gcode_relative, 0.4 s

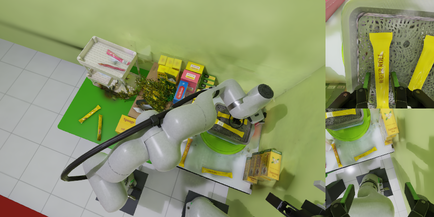R 149 -369 506, 25 -7 -97, -26 -96 0, 91. L 536 -256 174, 0 0 -100, -100 -4 0, 41. Camera 107 26 1134, 33 12 -93, 34 -94 0

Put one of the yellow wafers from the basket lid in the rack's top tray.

T2 G91 G1 X-0.5 Y-0.1 Z0.0 A0.0 B0.0 C0.0 S41.0
